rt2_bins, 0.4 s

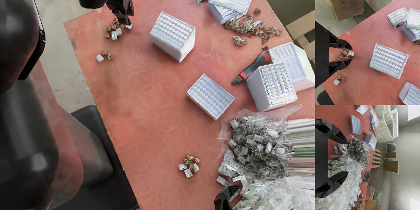R 367 -339 188, 79 21 -57, 25 -97 0, 94. L 318 332 65, 13 -7 -99, -60 -80 -2, 30. Camera 167 -207 952, 12 24 -96, 90 -44 0

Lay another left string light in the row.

0 128 128 128 128 128 128 0 132 126 105 125 161 110 174
